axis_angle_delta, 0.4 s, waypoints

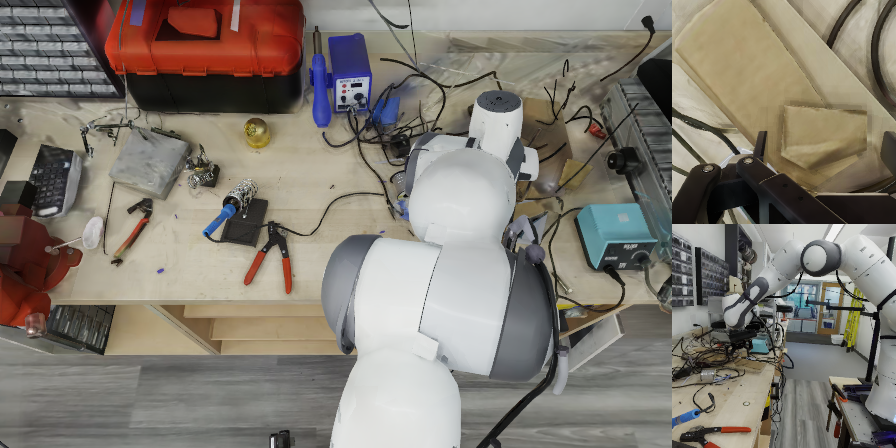R 619 -305 54, -11 -19 -98, 82 54 -19, 82. Camera 151 28 936, 45 0 -89, 0 -100 0

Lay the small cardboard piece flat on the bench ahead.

position: 0.2 -0.3 -1.4; rotation: 0.08 0.14 0.99 2.8; gripper: 8.1
